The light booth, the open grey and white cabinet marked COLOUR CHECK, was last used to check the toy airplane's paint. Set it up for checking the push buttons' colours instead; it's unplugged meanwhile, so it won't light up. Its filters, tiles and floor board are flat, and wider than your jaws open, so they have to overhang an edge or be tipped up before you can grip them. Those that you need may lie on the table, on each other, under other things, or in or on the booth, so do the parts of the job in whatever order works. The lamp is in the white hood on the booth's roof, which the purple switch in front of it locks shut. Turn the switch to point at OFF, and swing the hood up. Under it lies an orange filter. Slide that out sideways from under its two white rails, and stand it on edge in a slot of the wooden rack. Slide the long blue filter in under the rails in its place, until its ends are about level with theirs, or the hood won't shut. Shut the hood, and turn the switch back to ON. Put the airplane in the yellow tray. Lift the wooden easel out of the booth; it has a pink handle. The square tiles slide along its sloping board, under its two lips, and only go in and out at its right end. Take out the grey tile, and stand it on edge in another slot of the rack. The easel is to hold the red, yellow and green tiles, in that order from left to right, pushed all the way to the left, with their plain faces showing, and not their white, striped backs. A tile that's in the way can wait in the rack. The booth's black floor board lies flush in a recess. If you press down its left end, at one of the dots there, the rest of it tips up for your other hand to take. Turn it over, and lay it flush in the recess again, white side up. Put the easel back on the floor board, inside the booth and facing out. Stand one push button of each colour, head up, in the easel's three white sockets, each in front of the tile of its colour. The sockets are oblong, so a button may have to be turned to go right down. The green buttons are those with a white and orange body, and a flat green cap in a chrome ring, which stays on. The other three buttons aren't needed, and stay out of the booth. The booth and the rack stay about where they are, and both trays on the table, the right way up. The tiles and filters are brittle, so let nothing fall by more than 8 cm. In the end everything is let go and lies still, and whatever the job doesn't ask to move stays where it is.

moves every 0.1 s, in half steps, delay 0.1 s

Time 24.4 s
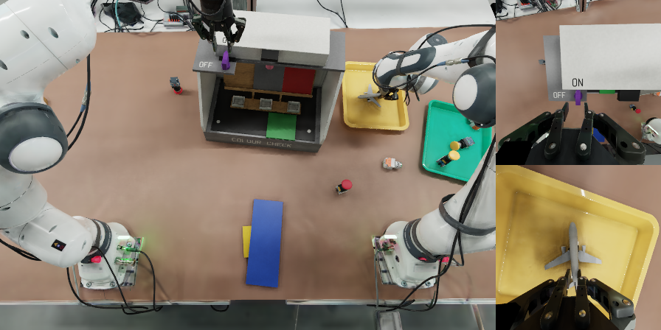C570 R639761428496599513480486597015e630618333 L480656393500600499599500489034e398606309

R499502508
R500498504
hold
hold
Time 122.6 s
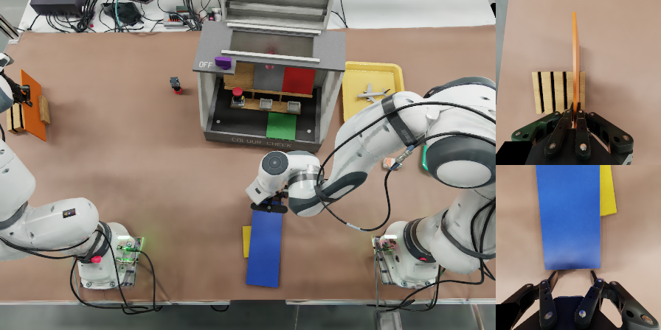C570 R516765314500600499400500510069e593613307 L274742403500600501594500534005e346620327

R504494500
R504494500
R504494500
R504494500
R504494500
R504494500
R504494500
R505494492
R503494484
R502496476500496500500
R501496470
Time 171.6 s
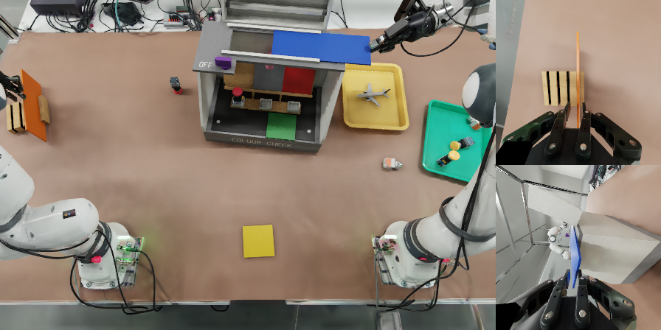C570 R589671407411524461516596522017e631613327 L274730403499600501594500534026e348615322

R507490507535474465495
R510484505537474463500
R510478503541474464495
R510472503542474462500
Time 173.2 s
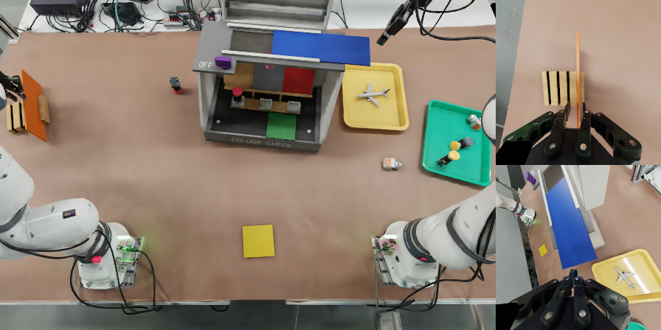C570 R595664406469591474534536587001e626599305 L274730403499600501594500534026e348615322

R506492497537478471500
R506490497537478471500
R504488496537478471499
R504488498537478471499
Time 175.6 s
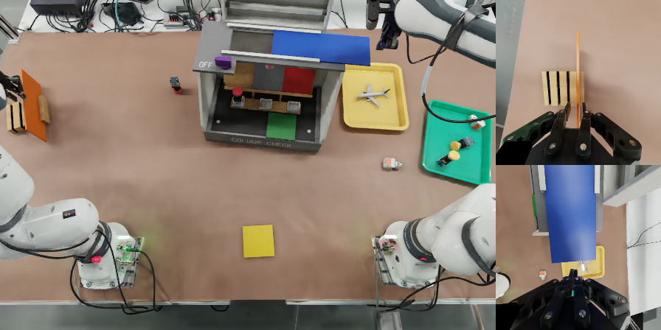C570 R595668405506599513511486598001e636593285 L274730403499600501594500534026e348615322

R502496504
R502496502
R502496502
hold
hold
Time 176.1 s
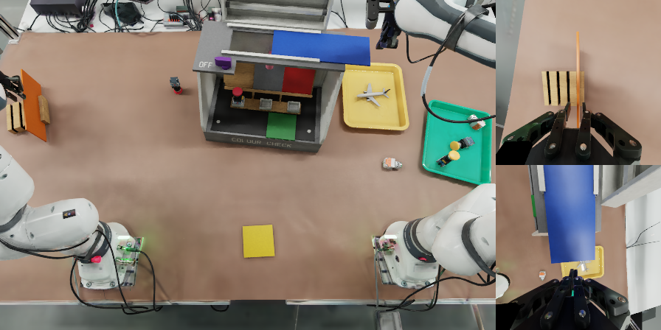C570 R595667406506599514511486598001e636593285 L274730403499600501594500534026e348615322

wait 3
R502516500
R502532500
R500542502
R498548504
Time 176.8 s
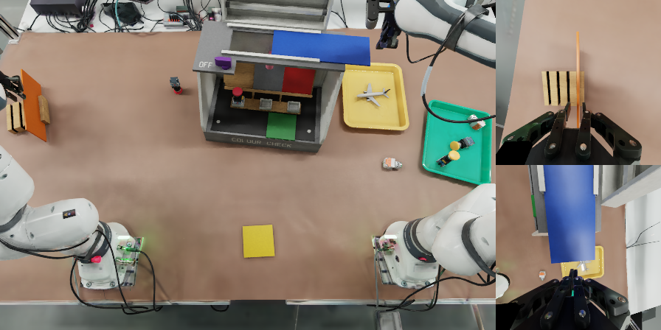C570 R595668405506599513511486598001e636593285 L274730403499600501594500534026e348615322

R495546508
R493540507
R485530511
R477522510
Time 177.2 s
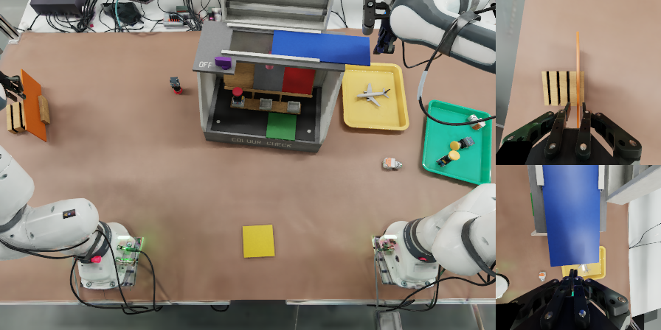C570 R595672405507599513511486599001e636593285 L274730403499600501594500534026e348615322

R469516511
R461514511
R457512512
R454510516
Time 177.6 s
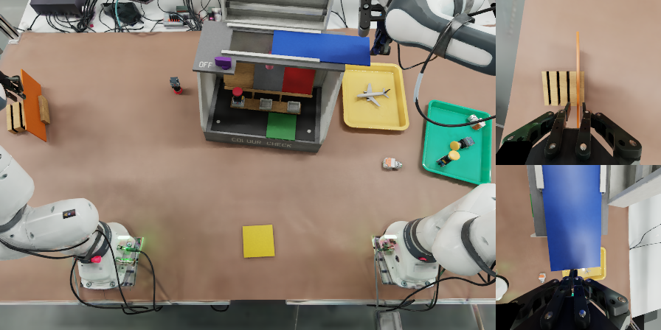C570 R592673405507599513511486598001e635593286 L274730403499600501594500534026e348615322

R452508518
R452508520
R450508518
R450508518
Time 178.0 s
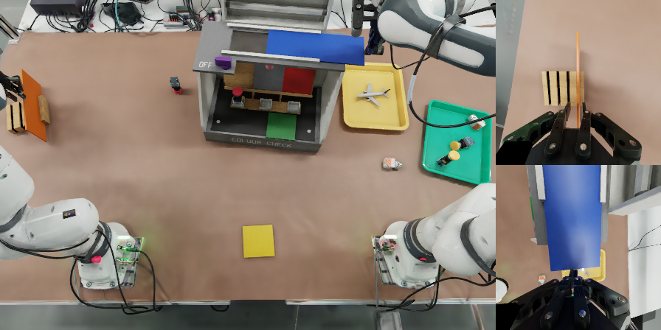C570 R588673406507599514510485598001e633593287 L274730403499600501594500534026e348615322

R448508515
R449510513
R447512511
R447514509
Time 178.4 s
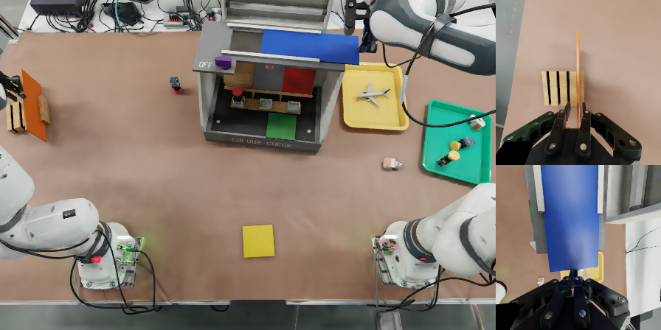C570 R583672407508598516510484598001e631594289 L274730403499600501594500534026e348615322

R445514509496502504499
R445514509494502503499
R445516507494502503499
R445516507494502501499
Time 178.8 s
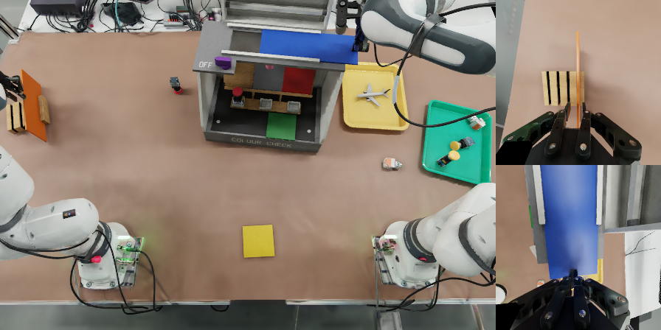C570 R577672408507598516510483598001e628594290 L274730403499600501594500534026e348615322

R445516507494502501499
R445516507494502503499
R447516507494502503499
R447516507494502503499
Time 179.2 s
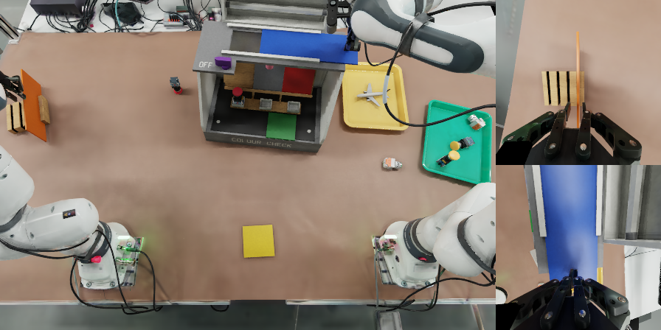C570 R571672409508598516510483598001e625595293 L274730403499600501594500534026e348615322

R447516505494502501499
R445516505494502501499
R445516505494502503499
R445516507494502503499
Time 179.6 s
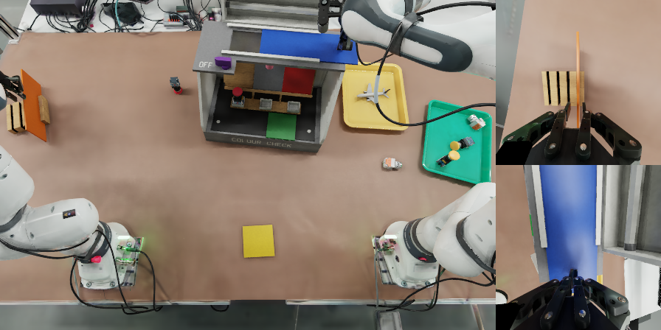C570 R566672409508598516510483598001e622596295 L274730403499600501594500534026e348615322

R449516508494502503499
R453516506494502503499
R459516504494502503499
R461516505494502503499
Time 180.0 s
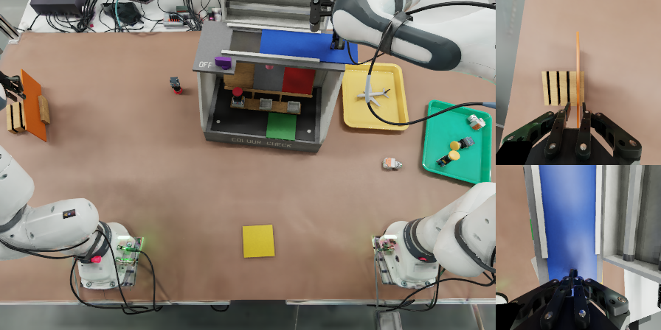C570 R562672410508598516511483598000e620597296 L274730403499600501594500534026e348615322

R464516503494502501499
R470516501494502501499
R468516501494500503499
R468516503494500503499
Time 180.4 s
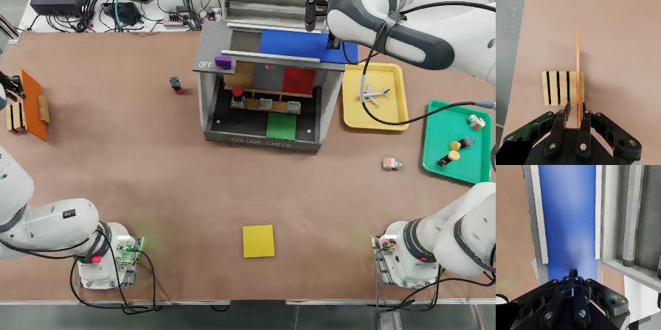C570 R559672410508598516511483598001e618598297 L274730403499600501594500534026e348615322

R472516501494500503499
R474516502494502503499
R478516500494502503499
R480516500494502503499
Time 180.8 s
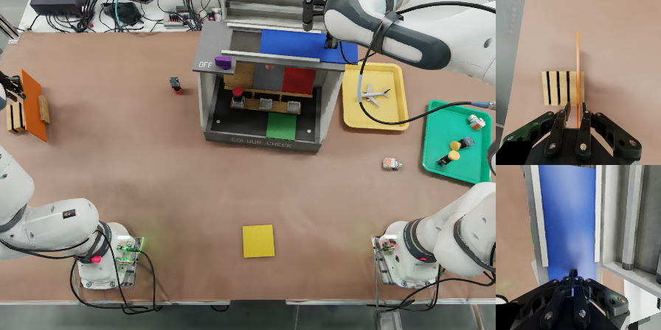C570 R558672410508598516511483598001e617598298 L274730403499600501594500534026e348615322

R482516500494502503499
R482516498492502503499
R484516501494500501499
R490516501
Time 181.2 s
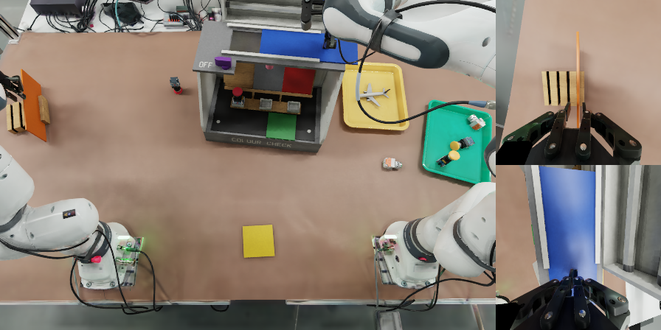C570 R556672410507599514512485598000e616598298 L274730403499600501594500534026e348615322

R494516503
R498516502
R500516500
R502516500
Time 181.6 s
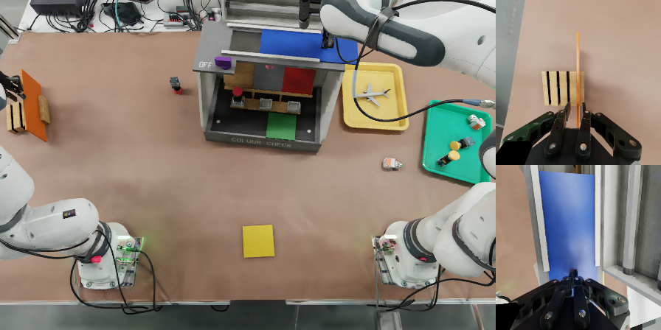C570 R556672410507599514512485598001e615599299 L274730403499600501594500534026e348615322

R502516500
R502516500
R502516500
R502516500
R502516500
R502516500
R502496500
R502476498
R522456498
R541436496
R563424496
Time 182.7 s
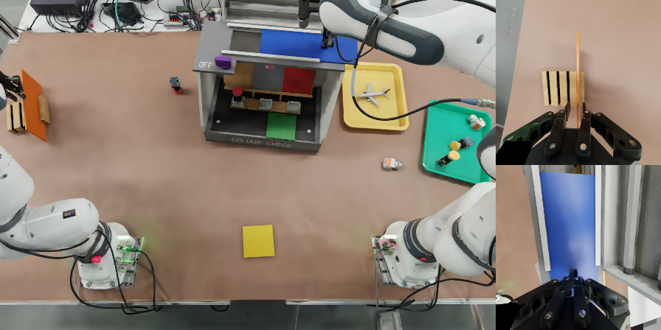C570 R557669410508599512513487598000e616599299 L274730403499600501594500534026e348615322

R581420493
R596426486
R602434481
R608450478
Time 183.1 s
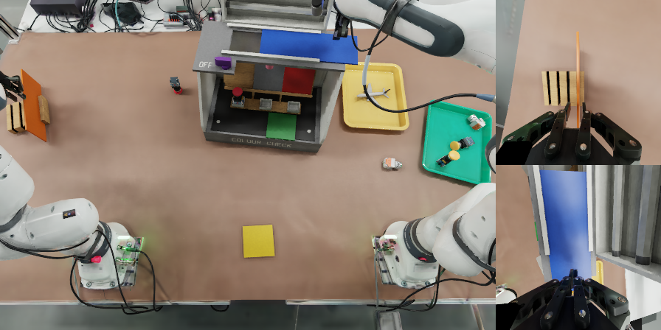C570 R565661411507599512513487598000e619598298 L274730403499600501594500534026e348615322

R613466474
R615486470
R611498470502494498499
R589502472504494498499
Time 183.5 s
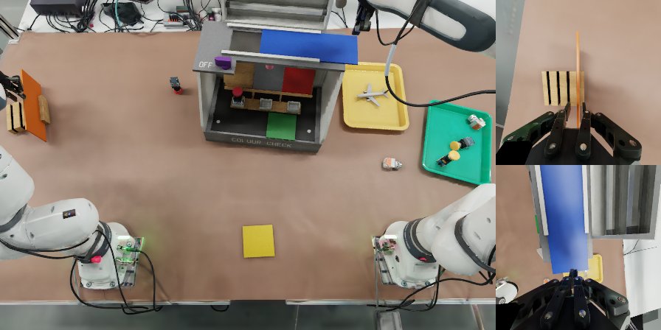C570 R580659409506599510514489598000e625595294 L274730403499600501594500534026e348615322

R572512476506494499499
R558518481508494499499
R552520483508492499499
R548516484508492499499
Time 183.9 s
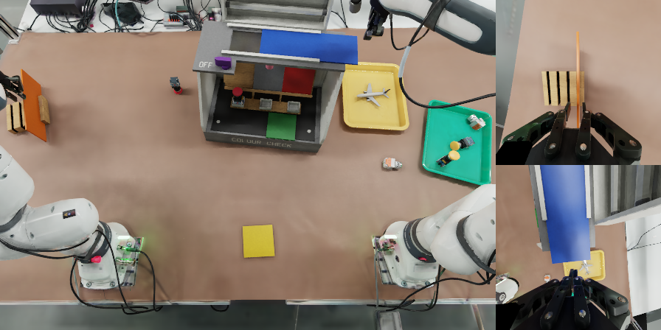C570 R585663408506599509515490598000e628595292 L274730403499600501594500534026e348615322

R537512487508492499499
R529508489508494499499
R523506490508494499499
R521506490510494499499
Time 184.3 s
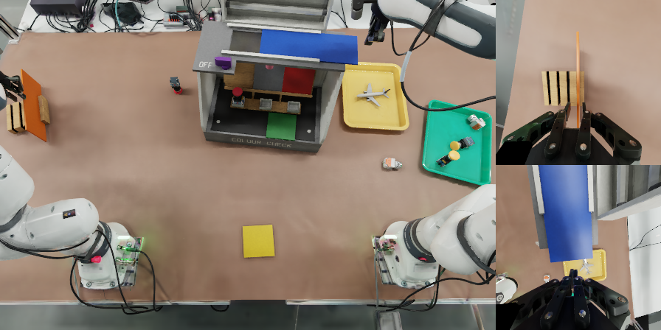C570 R586666408506599509514491599000e629594291 L274730403499600501594500534026e348615322

R519506492510494499499
R517506491510494499499
R519498490508494499499
R519492490508494499499
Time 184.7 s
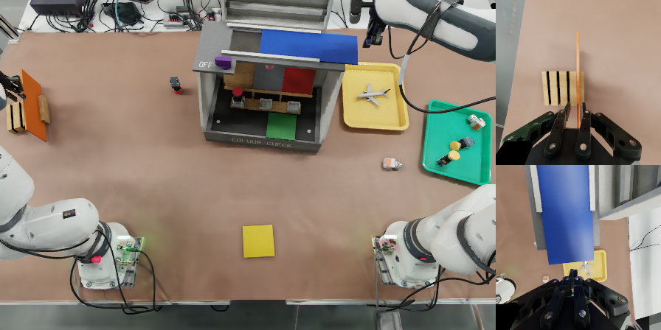C570 R586669408506599509514490599001e629594291 L274730403499600501594500534026e348615322

R519488490508494499499
R519488492508494499499
R519488492508494499499
R519488492508494499499
R517488489508494499499
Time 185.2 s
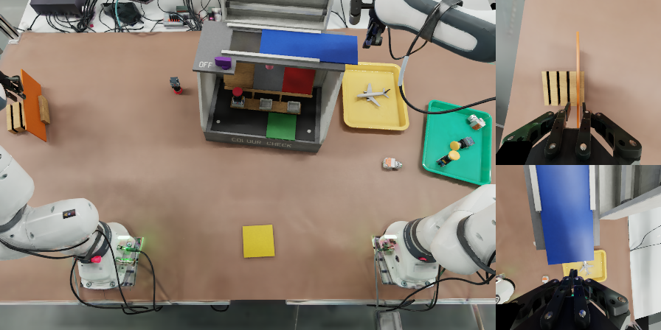C570 R587669408507599510513489598001e630594290 L274730403499600501594500534026e348615322

R513490487506496499499
R507492489
R503498492
hold
